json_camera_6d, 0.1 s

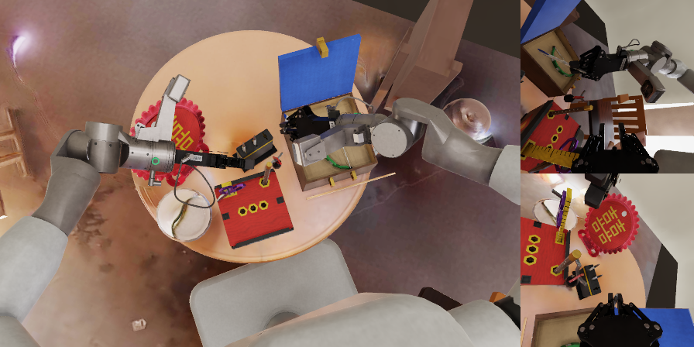R 52 -97 1000, -75 -8 66, -18 -93 -32, 6. L -28 -18 891, 94 10 33, 33 4 -94, 23. Camera 1176, 0 -24 -97
{"right": {"position": [0.052, -0.097, 1.000], "rotation": [-0.642, 0.353, -0.680, -0.176, -0.932, -0.317], "gripper": 0.006}, "left": {"position": [-0.028, -0.018, 0.891], "rotation": [0.106, -0.994, -0.007, 0.328, 0.042, -0.944], "gripper": 0.023}}

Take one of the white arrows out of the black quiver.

{"right": {"position": [0.061, -0.083, 0.996], "rotation": [-0.643, 0.487, -0.590, -0.238, -0.860, -0.450], "gripper": 0.000}, "left": {"position": [-0.028, -0.018, 0.891], "rotation": [0.105, -0.994, -0.007, 0.328, 0.041, -0.944], "gripper": 0.024}}
